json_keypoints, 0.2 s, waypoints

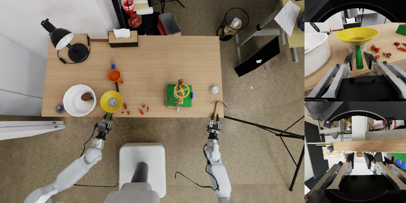R 511 -585 12, 95 -24 -20, 25 97 0, 31. L 528 195 57, 92 -23 -31, -24 -97 0, 34. Camera 474 -110 1127, 13 0 -99, -2 -100 0
{"right": {"points": [396.8, -555.8, 35.8, 504.4, -609.5, 11.9, 517.0, -560.3, 12.0]}, "left": {"points": [417.2, 222.6, 94.5, 521.2, 168.6, 57.0, 534.3, 221.3, 57.0]}}

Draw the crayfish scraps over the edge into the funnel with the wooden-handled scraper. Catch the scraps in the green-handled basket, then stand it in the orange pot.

{"right": {"points": [404.4, -558.7, 33.8, 515.9, -597.6, 10.3, 520.8, -578.3, 10.3]}, "left": {"points": [422.9, 220.4, 94.2, 531.4, 183.8, 57.1, 536.2, 203.2, 57.1]}}
